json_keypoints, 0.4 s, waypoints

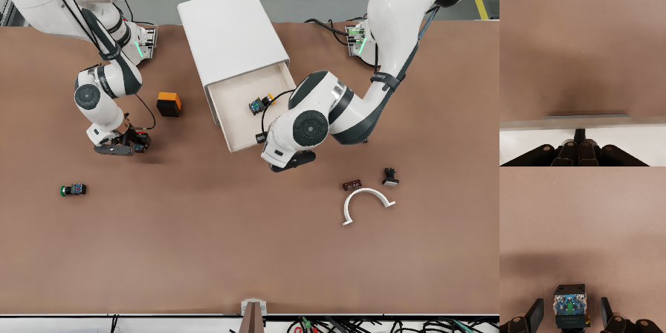R 416 -431 29, -2 1 -100, -9 -100 -1, 68. L 471 67 234, -41 -15 -90, 32 -95 2, 0. Camera 877 14 1062, -34 -2 -94, 0 100 -2
{"right": {"points": [417.7, -432.4, 148.5, 419.7, -387.5, 28.9, 412.0, -474.7, 28.1]}, "left": {"points": [519.6, 85.8, 341.7, 474.1, 57.7, 233.7, 467.7, 76.9, 233.3]}}

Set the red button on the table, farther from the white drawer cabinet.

{"right": {"points": [420.7, -431.5, 138.8, 422.7, -408.6, 18.8, 418.5, -454.6, 18.8]}, "left": {"points": [532.4, 76.6, 336.0, 486.2, 50.5, 227.8, 479.9, 69.5, 227.8]}}
